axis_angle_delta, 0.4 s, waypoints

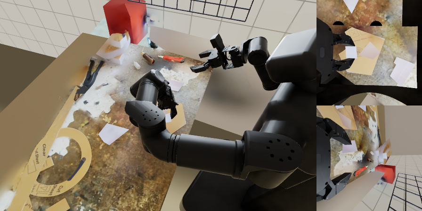R 477 -243 155, 79 9 -60, 13 -99 2, 108. L 421 70 38, 0 -1 -100, -66 -75 1, 53. Camera 106 524 942, 36 -44 -82, -78 -63 0

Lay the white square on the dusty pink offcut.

left position: 4.0 -2.7 0.1; rotation: 0.02 -0.02 1.00 28.1; gripper: 3.8
